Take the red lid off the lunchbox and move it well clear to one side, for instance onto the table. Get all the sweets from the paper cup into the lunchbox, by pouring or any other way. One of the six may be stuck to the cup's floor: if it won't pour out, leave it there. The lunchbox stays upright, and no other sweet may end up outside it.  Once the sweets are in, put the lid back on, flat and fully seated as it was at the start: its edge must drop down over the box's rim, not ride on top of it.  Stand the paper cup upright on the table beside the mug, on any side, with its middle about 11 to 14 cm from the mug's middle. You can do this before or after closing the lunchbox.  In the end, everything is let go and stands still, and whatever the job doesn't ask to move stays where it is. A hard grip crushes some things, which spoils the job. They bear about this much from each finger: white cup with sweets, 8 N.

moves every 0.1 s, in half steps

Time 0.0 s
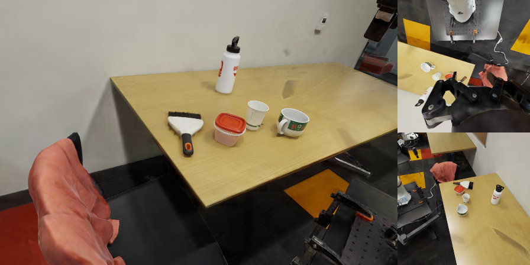C533 R569511349504599516433515427087e672455285

R497508510500504500460
R494514519500506500460
R483536549501516498460
R475556576501524498460
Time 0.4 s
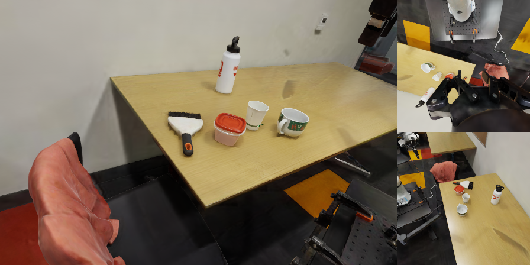C533 R568513352505599515431514429060e669454286

R465582609499534496469
R460598628498540493479
R454608641498544491488
R451612644498546491500
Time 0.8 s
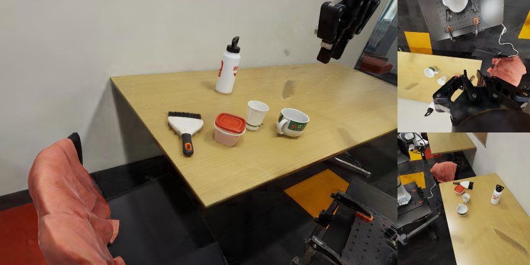C533 R563527370510599513419516443034e655447293

R447608643498546491500
R440604643498546491500
R438600642498546491500
R436600644498546493500
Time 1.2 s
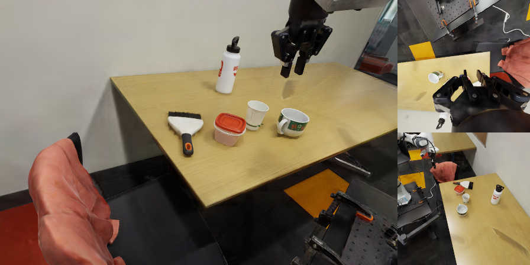C533 R558543390516598510409518463034e636442311

R435602646498546493500
R435604646498546493500
R435606647498546493500
R435608647498546493500
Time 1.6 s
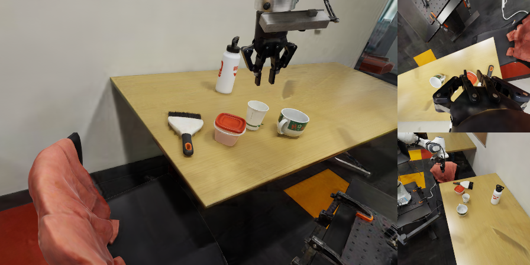C533 R551558409521598504404521484034e620445334

R436608652500548494500
R439610653500548494500
R442610652498546491500
R445610648498546491500
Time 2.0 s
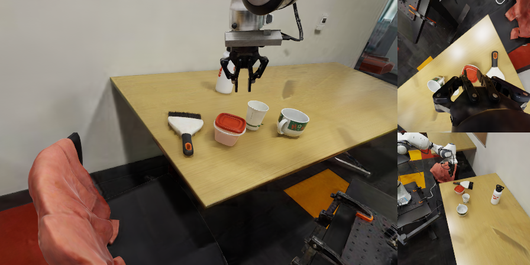C533 R543574430522598498403522506034e608458356

R448610637499542489500
R451610627499540489500
R456604604499532489500
R460596586500528492500
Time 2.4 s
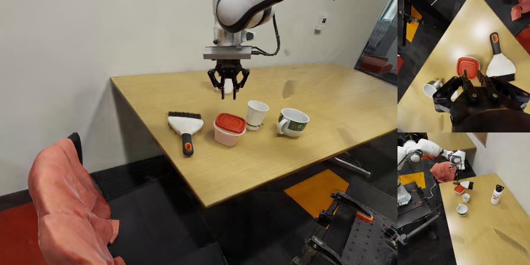C533 R538590447524597493406525523034e598477371

R467582561500520494500
R474568544502516494500
R482548526501510496500
R487530515501508496500
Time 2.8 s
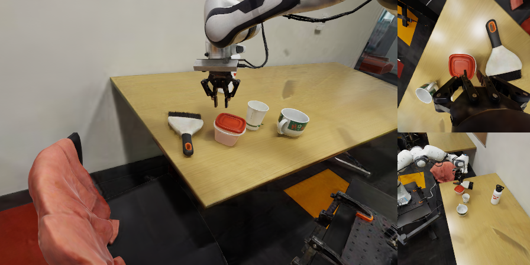C533 R535602453525597492408526529034e593490377

R491512508499506496500
R497500503499504496500
R499496502
R500496500
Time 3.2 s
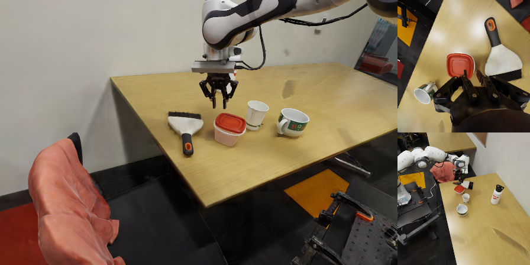C533 R535603454525596491408526530034e592493377

hold
hold
R501498496
R503498497
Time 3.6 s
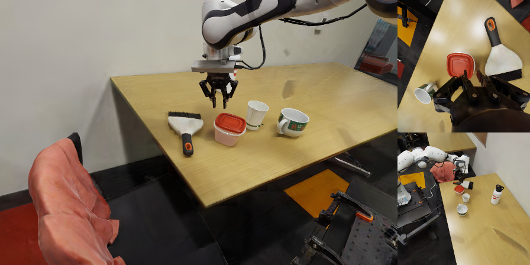C533 R535603454525596491408527530034e592493377

hold
hold
hold
hold
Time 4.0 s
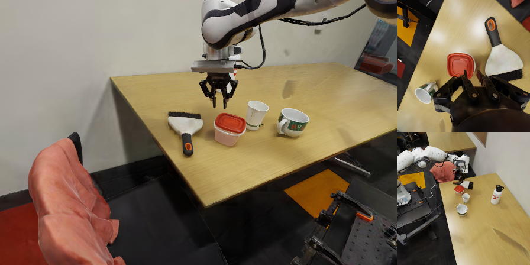C533 R535602454526596491409527530034e592493377

hold
hold
hold
hold
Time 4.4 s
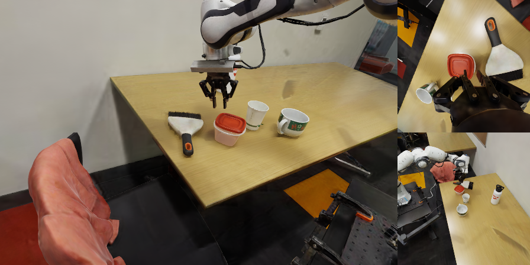C533 R535602454526596491409528531034e591493377

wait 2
R501512504
R500522506
R501542511
R500558513
R500558513
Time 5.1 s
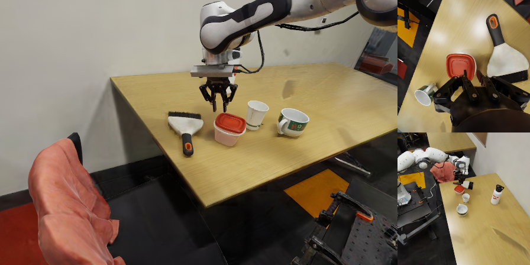C533 R536607454527596490410529531034e591497378

R496552513
R492538512
R492526512503498503500
R491516510503498503500
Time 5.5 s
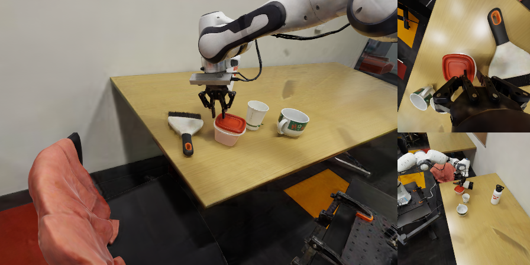C533 R536613454528595489410530531034e590501379

R493512510505498504500
R493508510505498504500
R495506509
R496504507
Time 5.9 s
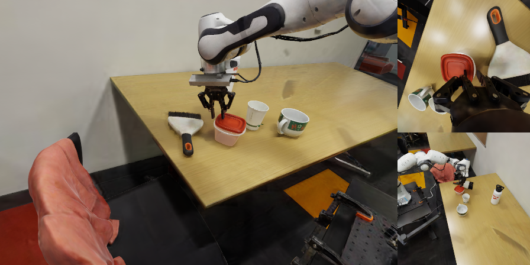C533 R536614455527596490410529531034e590502379

R496504507
R496504505
R496504505
R496504505
R496504505
R496504505
R499502504
hold
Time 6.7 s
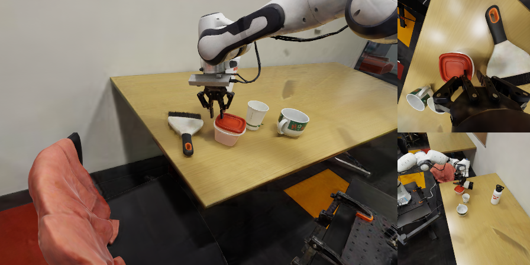C533 R535614456526596491409528531034e590502379

hold
R504500499
R504500499
R505500497
R505500497
R503500497
R503500497
R502498499
R504498499
R504498499
R504498499
R502498499
R502498499
R502498499
R502500499500498500466
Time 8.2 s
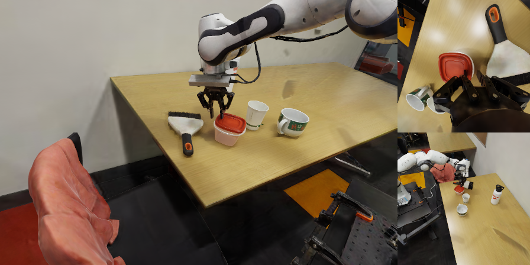C533 R535615456526596491409527531032e590502379

R502500499500498500466
R506490495498498499469
R506478493498498499479
R507456490498498499488
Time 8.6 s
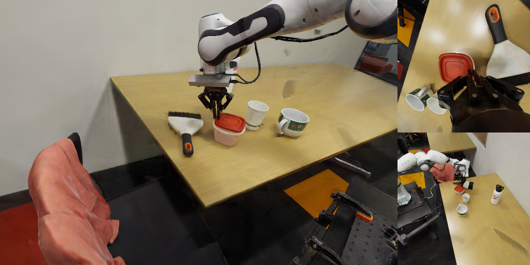C533 R535615456526596492409527531011e590501379

R508432486498498499489
R514424454498498499489
R521424423
R532444374
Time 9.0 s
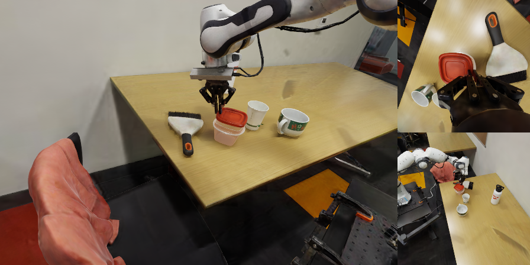C533 R535607453526596492409527531011e591493376

R536462338
R542476312
R547482303
R547502324
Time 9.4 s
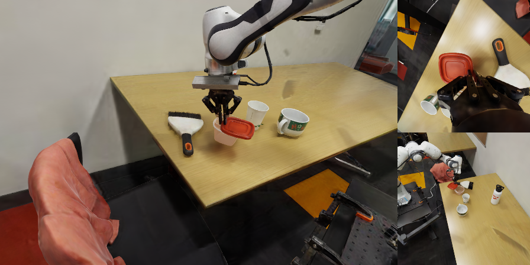C533 R538607431527596492409528530011e593478369

R544520346
R535554391
R523582430
R513590464
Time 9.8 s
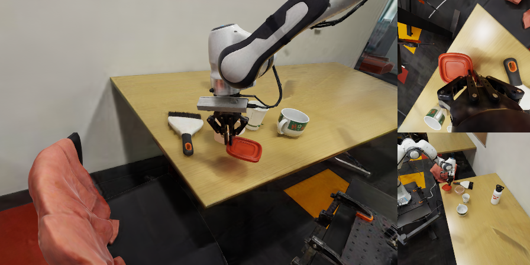C533 R543616415526596490409528531011e594473365

R504592487
R498580499
R493566504
R488546507
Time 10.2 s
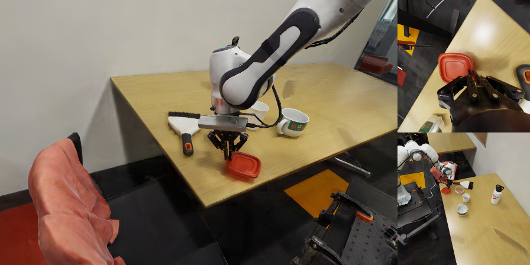C533 R545628412526596489409528531011e592479368

R484530510
R482520511
R484516512
R484512510
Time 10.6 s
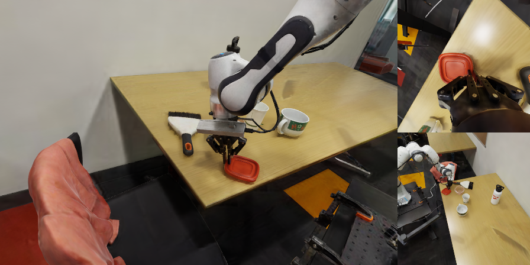C533 R545632412526596490409528531011e590481369

R484512510
R484508510
R485504508
R487502509
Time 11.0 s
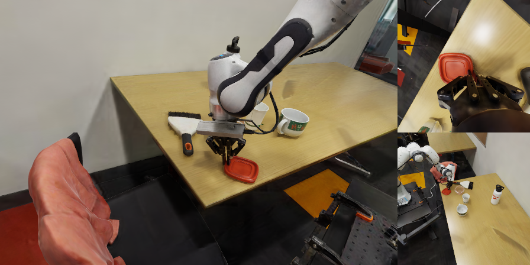C533 R545633413526596490409528531011e590482369

R487502509
R487502509
R487502509
R487502509
R487502509
R488502507
R491502503
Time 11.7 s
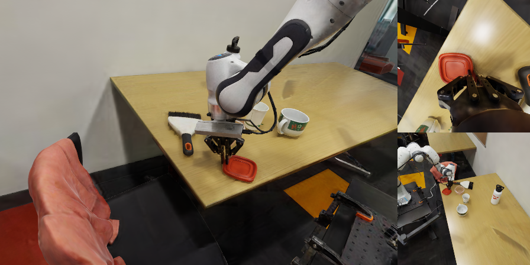C533 R543633414526596491409527530011e589483369

R496500501
hold
hold
hold
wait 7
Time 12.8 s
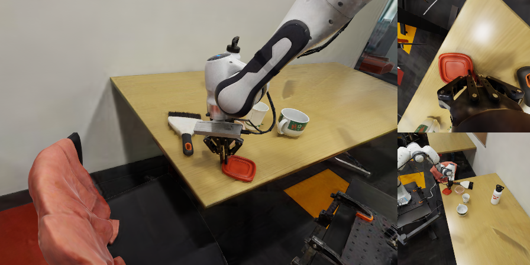C533 R543633414526596491409527530011e589483369

hold
hold
R501498498500500500523
R501500498500500500523
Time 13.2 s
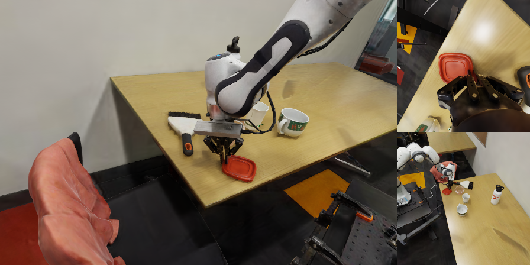C533 R543633414526596491409528530016e589483369

R501500498500500500522
R501500498500500500514
R501500498500500500505
hold
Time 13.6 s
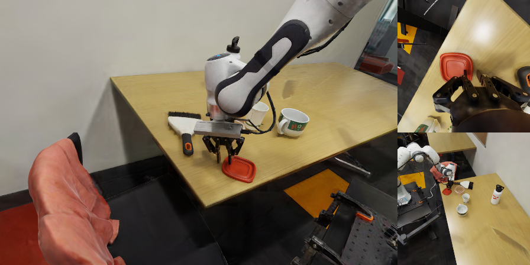C533 R543633414526596491409528530034e589483369

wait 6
R501486498
R501474498
R501446498500500500540
R501418498500500500540
R502376499499502502540
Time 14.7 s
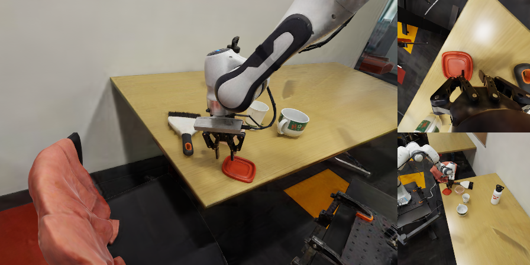C533 R543628415527596492409528531051e591480368

R507346498499504504540
R527334508494514513532
R544336520492522520523
R575370548485538535514
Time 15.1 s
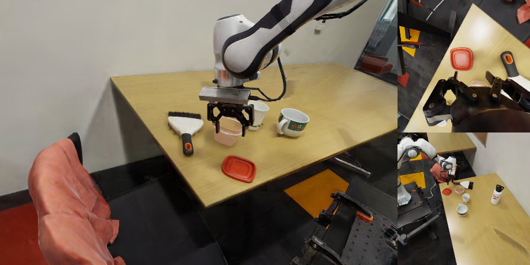C533 R544606419522597490411524539085e598469363

R602406572482550545505
R619448592480560552500
R623476606483566557500
R615492612486568561500
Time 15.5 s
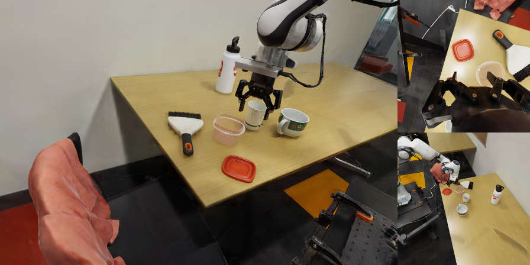C533 R562597434494597477424510565087e614462366

R606498613488570561500
R598498617488570561500
R594500624488570559500
R592502632488570559500
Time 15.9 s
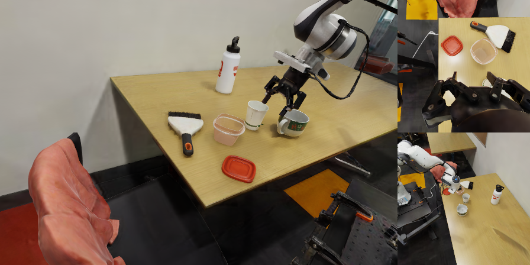C533 R581596450458588479454499589087e629464373

R590502638488570559500
R583500634489566557500
R578500628492560554500
R557508615494552546500
